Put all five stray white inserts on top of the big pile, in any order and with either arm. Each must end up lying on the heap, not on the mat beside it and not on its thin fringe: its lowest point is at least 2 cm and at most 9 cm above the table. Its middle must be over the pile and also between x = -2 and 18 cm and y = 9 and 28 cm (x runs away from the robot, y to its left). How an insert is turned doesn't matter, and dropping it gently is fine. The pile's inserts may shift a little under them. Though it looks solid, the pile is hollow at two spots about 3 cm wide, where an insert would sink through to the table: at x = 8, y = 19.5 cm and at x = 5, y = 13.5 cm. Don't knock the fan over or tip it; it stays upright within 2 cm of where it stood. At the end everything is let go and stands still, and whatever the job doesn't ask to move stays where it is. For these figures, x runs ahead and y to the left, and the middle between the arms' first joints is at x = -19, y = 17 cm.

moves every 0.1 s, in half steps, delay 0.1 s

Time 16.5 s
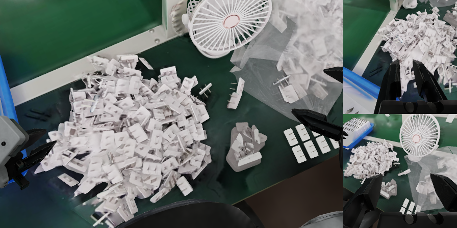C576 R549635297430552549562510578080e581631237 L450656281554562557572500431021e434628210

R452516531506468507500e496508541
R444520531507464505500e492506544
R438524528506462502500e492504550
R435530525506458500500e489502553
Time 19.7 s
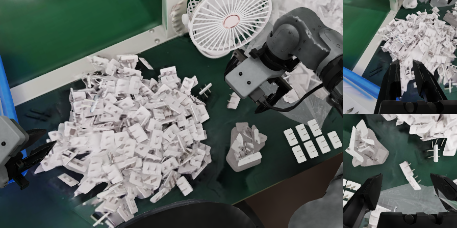C576 R532675304468590471436502577080e567618279 L450656281554562557572500431021e434628210

hold
hold
hold
hold
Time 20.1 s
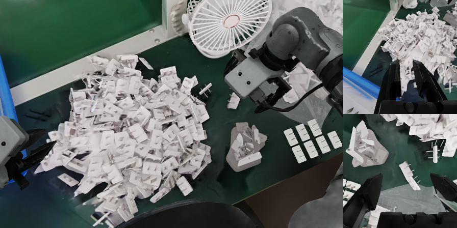C576 R532675304467590471436501577080e567618279 L450656281554562557572500431021e434628210

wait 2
R500506500500500500465
R498512499500500500465
R496518499500500500477
R497520497500498500494
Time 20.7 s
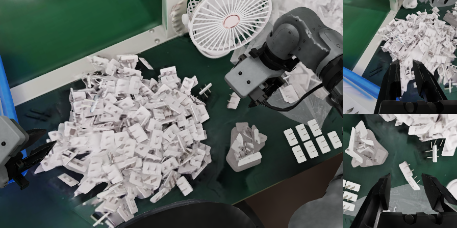C576 R532676305467590471436501577046e566619279 L450656281554562557572500431021e434628210

R499520497
R501518496
R501516496
R500514496e496494505
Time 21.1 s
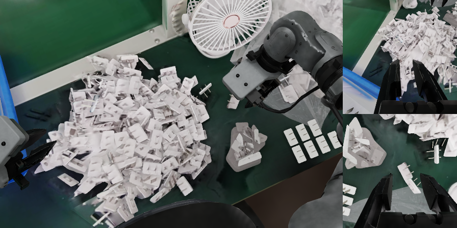C576 R531678305466590471436501577045e565620279 L450656281554562557572500431021e434628210

R500516496e496494505
R500514494
R500516494
R498514495
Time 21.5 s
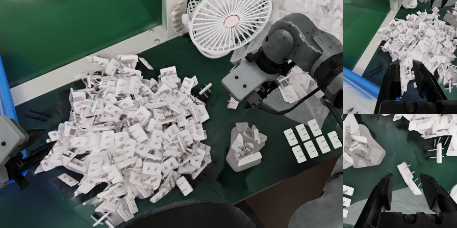C576 R531680304467590471436501577045e564619280 L450656281554562557572500431021e434628210

R498514495
R500514496
R500516496
R500516496
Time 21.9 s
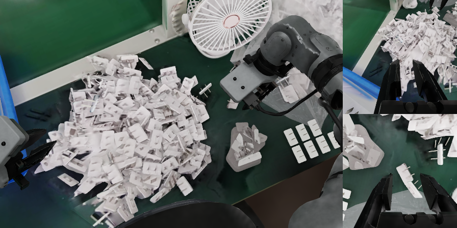C576 R530681304466590471436501577045e563620280 L450656281554562557572500431021e434628210

R501514496
R504510495
R503506497
R501506496
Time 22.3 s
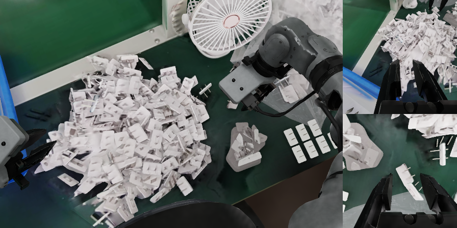C576 R530682304466590471436501577045e563621280 L450656281554562557572500431021e434628210

R502506494
R502506494
R501504496
R503504497
hold
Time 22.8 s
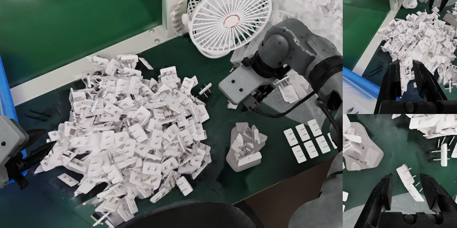C576 R530683304467590471435501576045e563621280 L450656281554562557572500431021e434628210

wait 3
R500500500500500500494
R500500500500500500494
R500500500500500500488
R500500500500500500488
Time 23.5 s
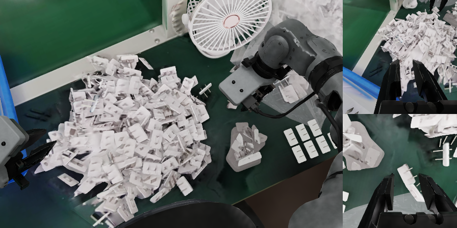C576 R531683304467590471435501576036e563621280 L450656281554562557572500431021e434628210

R500500500500500500488
R500500500500500500488
R500500500500500500488
R500500500501500498488
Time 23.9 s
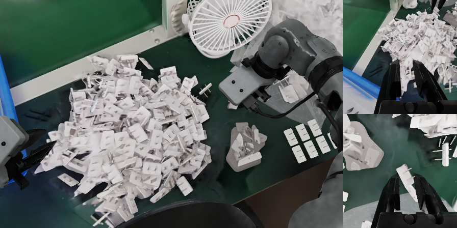C576 R530683304467590471436501577019e563621280 L450656281554562557572500431021e434628210

R500500500501500498490
R500500500500500500492
R502500501500500500492
R502500501500500500495
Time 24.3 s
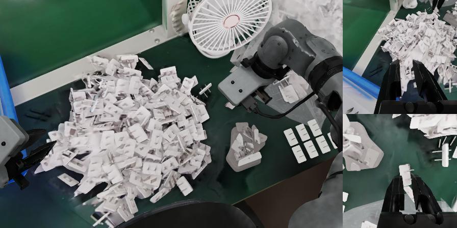C576 R530683304467590471435501576014e563621280 L450656281554562557572500431021e434628210

R500500500500502500495
R501488503500502500504
R503476503
R503466503
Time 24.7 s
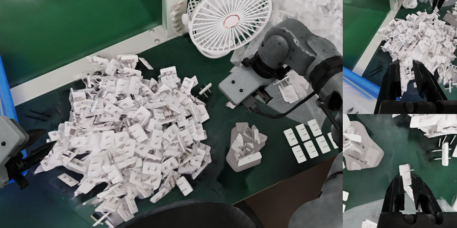C576 R531682304468590471436502577014e564620280 L450656281554562557572500431021e434628210

R499462504
R495468502
R492478504
R492488505
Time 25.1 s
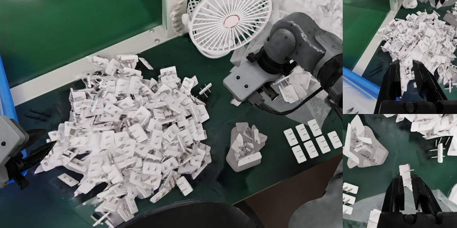C576 R532678304468590471436502577014e566618280 L450656281554562557572500431021e434628210

R493492506
R494492504
R492492504
R492492504
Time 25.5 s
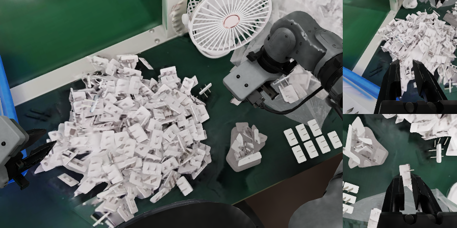C576 R532677304468590471436502577014e566618280 L450656281554562557572500431021e434628210

R497494503
R497496501
hold
hold
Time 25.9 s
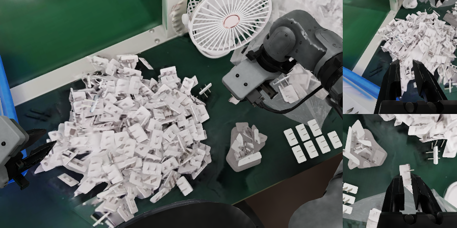C576 R531676304467590471436501577014e566617280 L450656281554562557572500431021e434628210

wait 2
R497488503
R494478504500502500500
R493476502
R487478500500504500500
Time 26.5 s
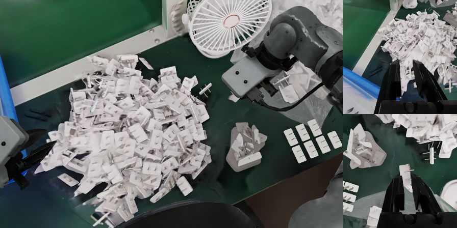C576 R531674305467590472436501577014e566616280 L450656281554562557572500431021e434628210

R479478499500506500500
R474476501500506500500
R474476501500506500500
R471480502498506499500
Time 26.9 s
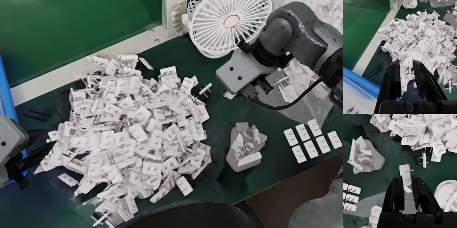C576 R527670305466590473438501579014e567614280 L450656281554562557572500431021e434628210

R470482500498508499500e492482510
R468486501498508499500e490482511
R470490495498506499500
R472494496498506499500
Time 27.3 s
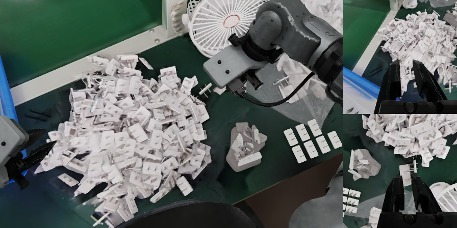C576 R522666306466590474442501581014e566611282 L450656281554562557572500431021e434628210

R469492497498506499500
R470490500
R468492499500506500500
R468494499
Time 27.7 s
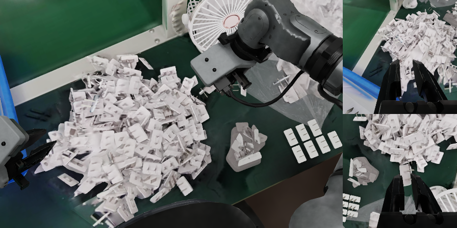C576 R517664306465590475444502583014e564611283 L450656281554562557572500431021e434628210

R467494498500506500500
R464494499500506500500
R464494499500506500500
R464494499500506500500
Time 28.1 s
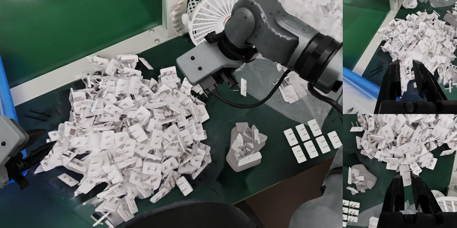C576 R511663305464590476447502585014e561611285 L450656281554562557572500431021e434628210

R466492500500506500500
R470494500
R470496502500506500500
R468498501502506501500
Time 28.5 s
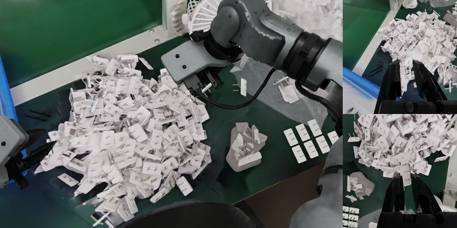C576 R506661305463590476449502586014e557611286 L450656281554562557572500431021e434628210

R465498502503506499500
R465498502503506499500
R463498501501506498500
R464498504500506500500
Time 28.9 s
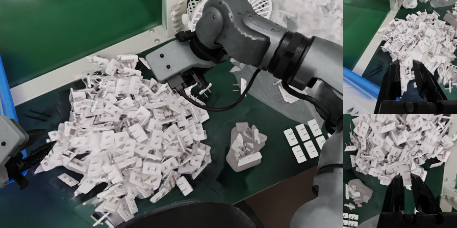C576 R500661305463590478452502588014e554611287 L450656281554562557572500431021e434628210

R466498505502506501500
R471498504502506501500
R471500502503506499500
R467502503503506499500
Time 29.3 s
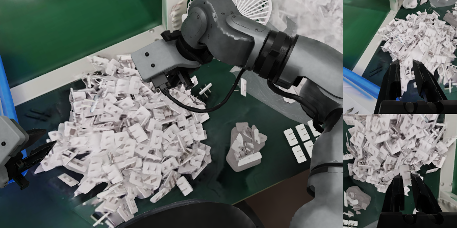C576 R495661305462590479455502589014e549612288 L450656281554562557572500431021e434628210

R465504502503506499500
R464504504503506499500
R466504505503506499500
R466504507503506499500
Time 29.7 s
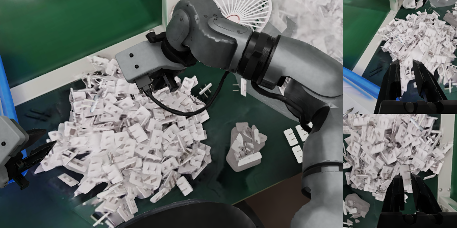C576 R488661305462590480458503591014e544612289 L450656281554562557572500431021e434628210

R472504507503506499500
R470506506503506499500
R471510504504506500500
R466512505504506500500
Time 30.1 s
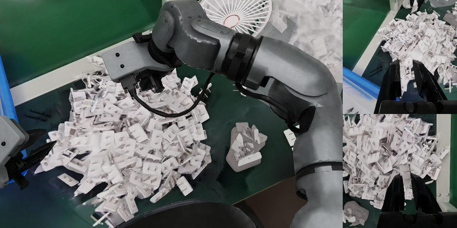C576 R483662304461590480461503592014e539613289 L450656281554562557572500431021e434628210

R469512508504506500500
R474510507
R476516506505504498500
R477520504505504498500
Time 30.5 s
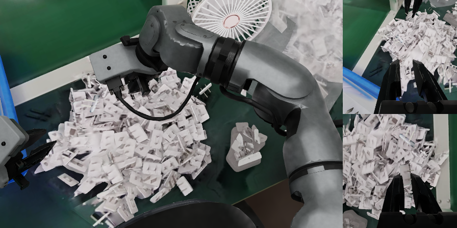C576 R479665305460590482465503594014e534614288 L450656281554562557572500431021e434628210

R475524504504504500500
R485516507
R489516507
R492520504504502500500
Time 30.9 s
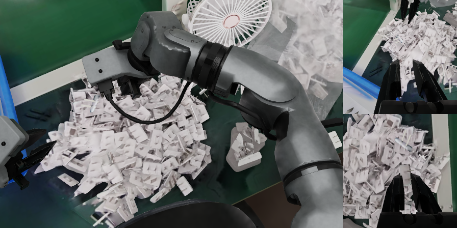C576 R476668305460590483467503594014e531616287 L450656281554562557572500431021e434628210

R491524501
R493522502
R495516502
R496514500
